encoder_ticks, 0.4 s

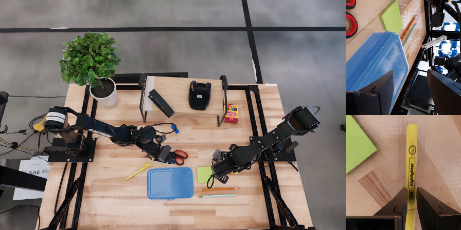R joints 27 89 45 -46 7 60, -81 -245 37, 12 3 -99, 82 -56 8, 8. L joints -1 99 46 23 25 -76, -87 12 126, -44 -77 -46, -23 -40 89, 32. Camera -291 14 1051, 42 -1 -91, -1 -100 1
2353,3066,2555,1521,2128,2736,8,2042,3171,2567,2307,2334,1183,32

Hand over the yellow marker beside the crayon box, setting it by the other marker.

2376,3116,2623,1491,2207,2661,0,2042,3171,2567,2307,2334,1183,32
